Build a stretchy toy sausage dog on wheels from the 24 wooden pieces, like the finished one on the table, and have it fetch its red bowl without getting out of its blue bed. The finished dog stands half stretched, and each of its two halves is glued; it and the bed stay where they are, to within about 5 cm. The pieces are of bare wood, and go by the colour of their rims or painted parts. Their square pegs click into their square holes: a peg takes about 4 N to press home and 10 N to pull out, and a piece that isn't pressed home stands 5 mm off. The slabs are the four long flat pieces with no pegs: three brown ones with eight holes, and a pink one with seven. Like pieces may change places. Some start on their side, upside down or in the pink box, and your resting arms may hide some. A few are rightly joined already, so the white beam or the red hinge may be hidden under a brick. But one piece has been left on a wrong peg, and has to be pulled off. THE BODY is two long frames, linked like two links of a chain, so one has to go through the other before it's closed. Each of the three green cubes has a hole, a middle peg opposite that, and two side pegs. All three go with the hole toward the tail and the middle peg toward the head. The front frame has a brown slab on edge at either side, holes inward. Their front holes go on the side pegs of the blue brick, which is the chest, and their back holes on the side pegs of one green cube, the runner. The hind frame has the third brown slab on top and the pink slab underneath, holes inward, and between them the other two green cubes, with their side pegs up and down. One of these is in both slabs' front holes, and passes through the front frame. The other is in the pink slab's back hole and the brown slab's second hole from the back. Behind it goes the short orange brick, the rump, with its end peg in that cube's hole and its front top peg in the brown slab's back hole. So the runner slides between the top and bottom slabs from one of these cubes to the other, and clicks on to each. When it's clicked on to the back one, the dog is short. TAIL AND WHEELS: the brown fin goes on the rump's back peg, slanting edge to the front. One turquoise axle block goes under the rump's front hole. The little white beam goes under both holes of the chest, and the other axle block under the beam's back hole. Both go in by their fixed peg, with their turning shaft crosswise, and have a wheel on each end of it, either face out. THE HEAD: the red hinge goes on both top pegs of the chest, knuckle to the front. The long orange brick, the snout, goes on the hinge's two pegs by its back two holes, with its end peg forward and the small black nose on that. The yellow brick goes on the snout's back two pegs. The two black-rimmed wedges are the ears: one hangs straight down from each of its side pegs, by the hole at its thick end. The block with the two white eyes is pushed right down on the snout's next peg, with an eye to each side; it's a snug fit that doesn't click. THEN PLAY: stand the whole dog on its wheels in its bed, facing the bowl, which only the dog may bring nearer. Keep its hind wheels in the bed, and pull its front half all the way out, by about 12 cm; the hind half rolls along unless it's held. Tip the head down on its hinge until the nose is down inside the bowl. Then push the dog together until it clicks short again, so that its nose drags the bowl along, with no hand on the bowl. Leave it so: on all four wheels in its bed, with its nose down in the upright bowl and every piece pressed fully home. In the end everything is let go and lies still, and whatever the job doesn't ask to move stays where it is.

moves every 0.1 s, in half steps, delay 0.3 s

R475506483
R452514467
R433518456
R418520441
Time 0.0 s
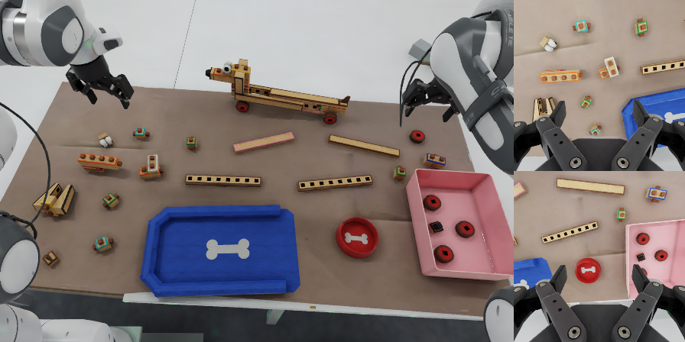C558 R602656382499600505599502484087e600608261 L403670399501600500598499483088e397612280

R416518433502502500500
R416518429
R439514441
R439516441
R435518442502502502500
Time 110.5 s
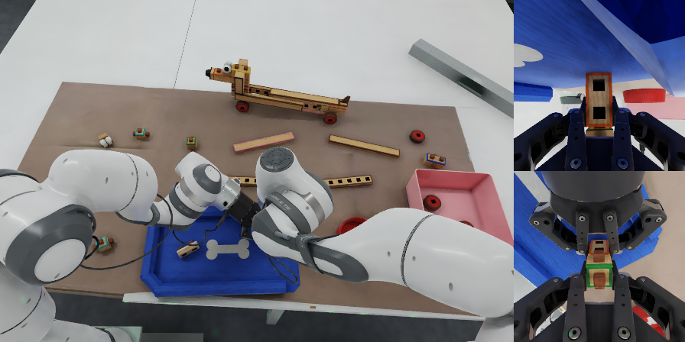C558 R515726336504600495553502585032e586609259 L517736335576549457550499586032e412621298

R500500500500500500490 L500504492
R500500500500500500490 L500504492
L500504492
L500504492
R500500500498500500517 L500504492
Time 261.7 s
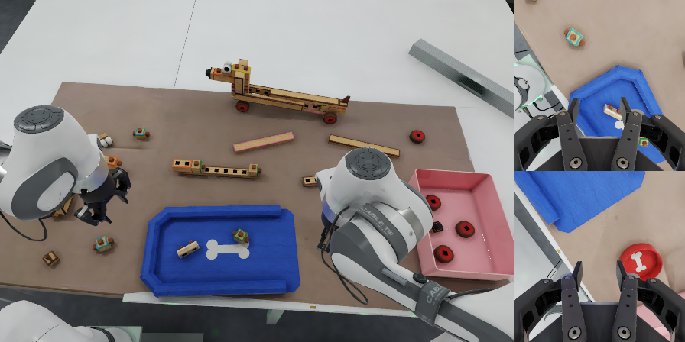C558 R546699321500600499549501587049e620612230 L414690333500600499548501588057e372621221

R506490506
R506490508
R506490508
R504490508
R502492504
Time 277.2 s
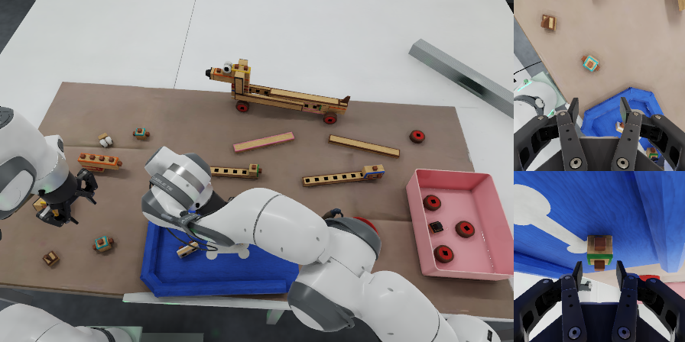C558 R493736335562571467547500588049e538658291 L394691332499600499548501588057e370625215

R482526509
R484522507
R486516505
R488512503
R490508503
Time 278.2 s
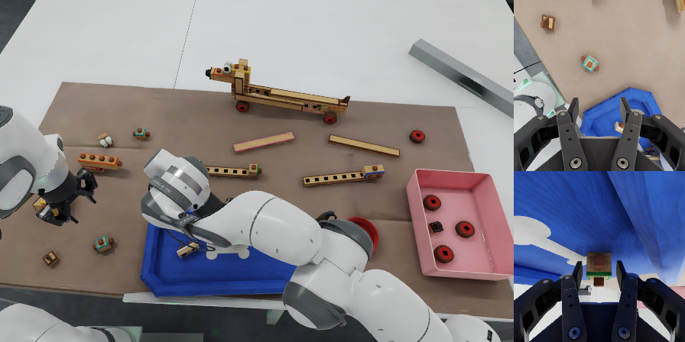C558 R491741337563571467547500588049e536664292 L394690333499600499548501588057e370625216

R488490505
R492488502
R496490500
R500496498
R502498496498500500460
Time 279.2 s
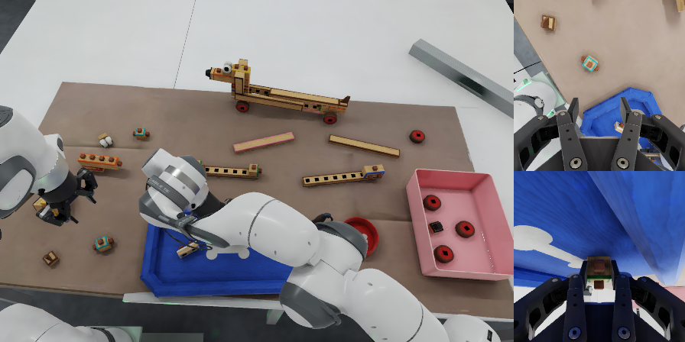C558 R489741337562571467548499588032e535668293 L394690333499600499548501588057e370625216

R502500496498500502468
R502500496
hold
hold
hold
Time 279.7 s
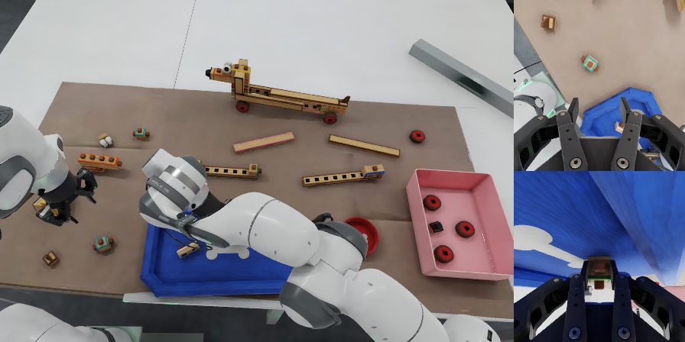C558 R489741337562571467548499588031e536667293 L394690333499600499548501588057e370625216

hold
hold
hold
hold
hold
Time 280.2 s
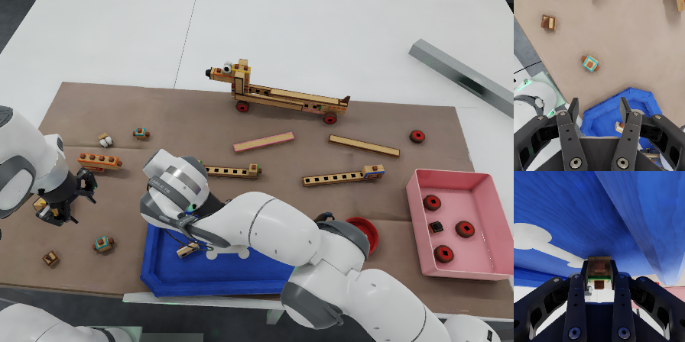C558 R490741337562571467548499588031e536665292 L394690333499600499548501588057e370625216

R498472502
R498446502
R507418510501496512490
R515398515501494524490
R534404528500492536490
R556418535500490542490
R577442542499490544490
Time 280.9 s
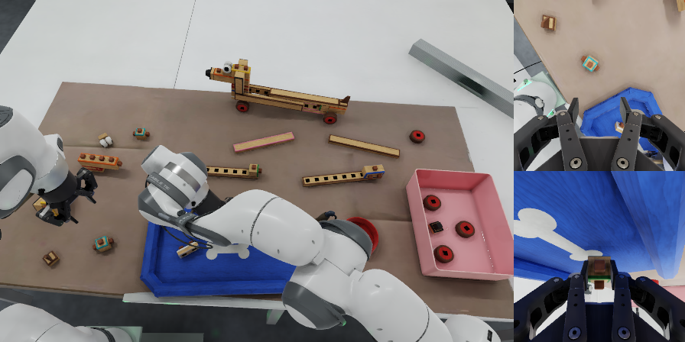C558 R489736338560573467547501588031e538661292 L394690333499600499548501588057e370625216

R591462543499488544490
R573482524498492530490
R572494526500492530490
R566502532500490532490
R550506531502490528490
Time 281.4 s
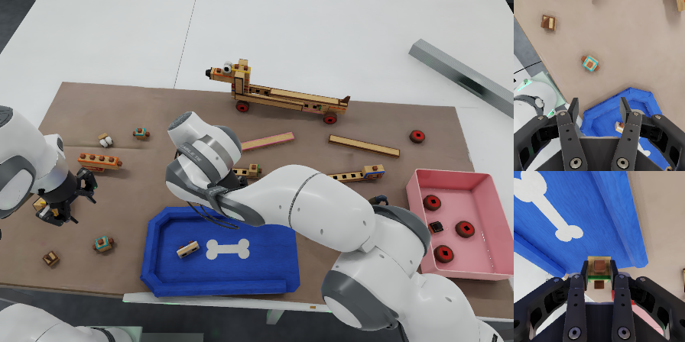C558 R495724347541586471540511591031e551638289 L394690333499600499548501588057e370625216

R558500539502490532490
R563496546502490536490
R552494541502492530490
R561492547502492532490
R563492552502490534490
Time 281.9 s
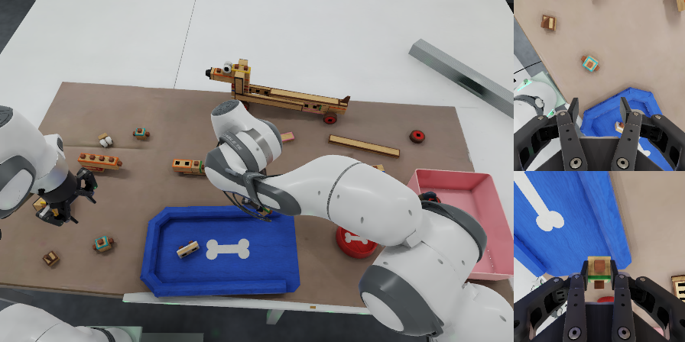C558 R506724354525593473533518593031e564626286 L394690333499600499548501588057e370625216

R551494545502490530490
R559492551502490532490
R561492555504490536490
R549492547504490530490
R557492553504490532490
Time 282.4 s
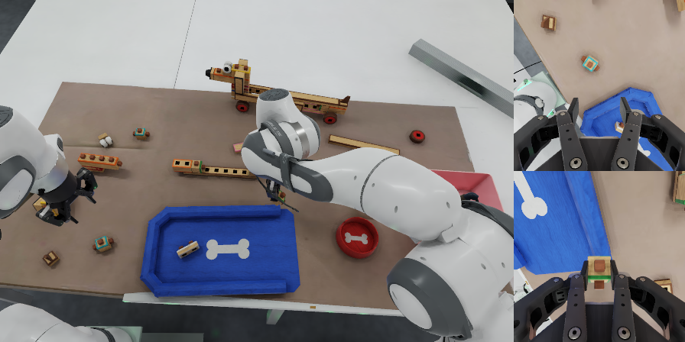C558 R516724362506596474523524594031e574621284 L394690333499600499548501588057e370625216

R559490555504488536490
R547490549504490530490
R555492555504490532490
R557492559504490536490
R543492552504490530490
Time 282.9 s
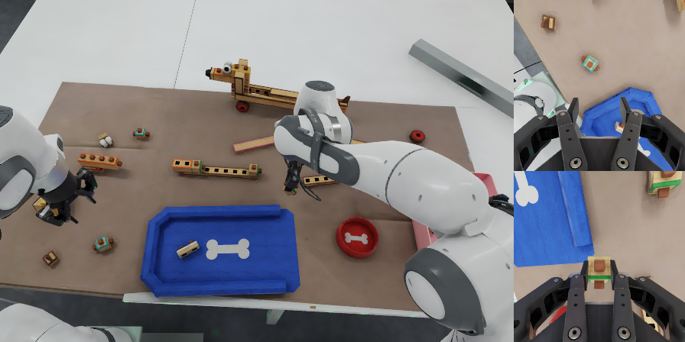C558 R526724371487596475513527595031e581619284 L394690333499600499548501588057e370625216

R551498557504490532490
R547504557504488532490
R537508552502488530490
R531524546499490524490
R518532541499490520490
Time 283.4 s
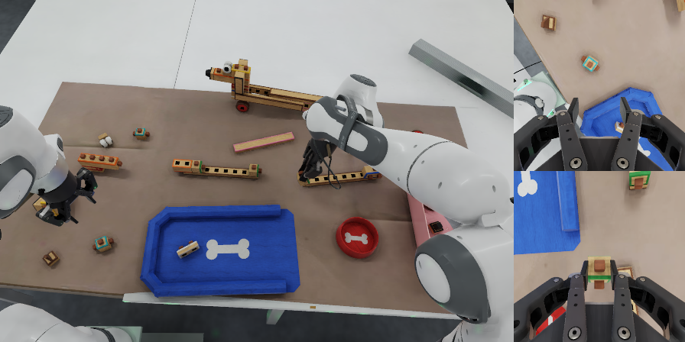C558 R537723379468592476504527596031e587618286 L394690333499600499548501588057e370625216

R508534538499490516490
R504532536499490514490
R500526534499492510490
R498522532500494506490
R496520528500494504490
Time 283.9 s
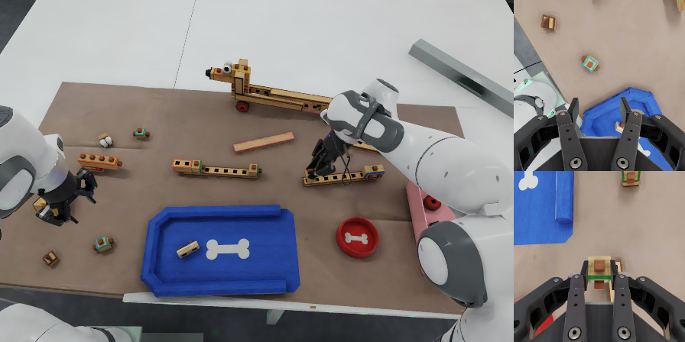C558 R544727384454585475495525597031e590621291 L394690333499600499548501588057e370625216

R494518526
R494520528
R494520528
R494516530
R494512530
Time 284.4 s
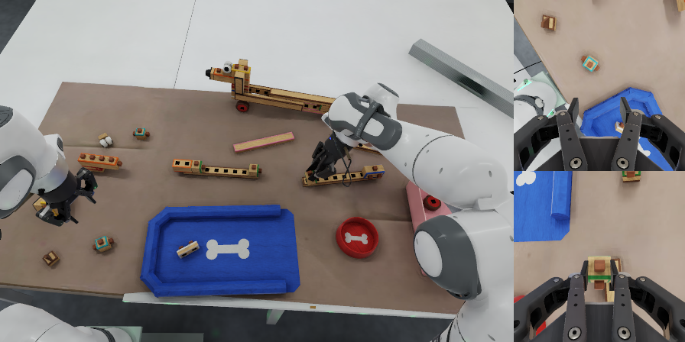C558 R545730384453584474494526596031e590622293 L394690333499600499548501588057e370625216

R494508528
R492506529
R492506529
R494504528
R495502524
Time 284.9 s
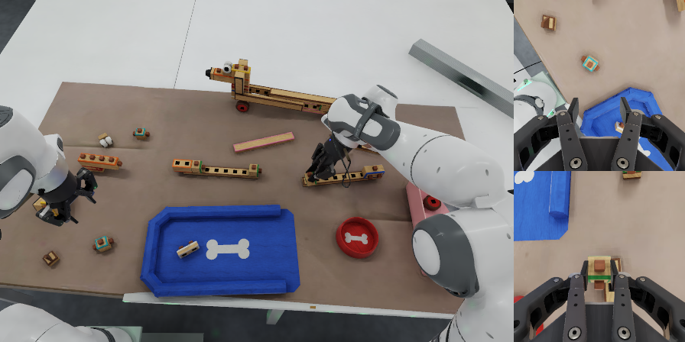C558 R545732384453584474493526596031e590623294 L394690333499600499548501588057e370625216

R497498516
R498496506
R500492498
R502494494
R504494494
